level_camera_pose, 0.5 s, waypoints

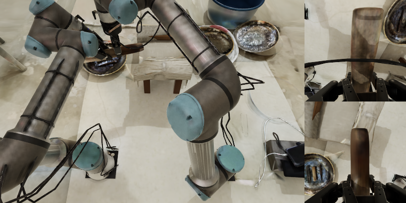R -162 594 610, 1 100 0, 25 0 -97, 44. L -206 597 598, 52 84 14, -26 0 97, 50. Camera 986, -1 87 50, 100 1 0
R460649402501600500525500403044 L448649400552584514474500597050

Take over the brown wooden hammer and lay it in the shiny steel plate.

R459649403501600500525500403068 L448649400552584514474500597004
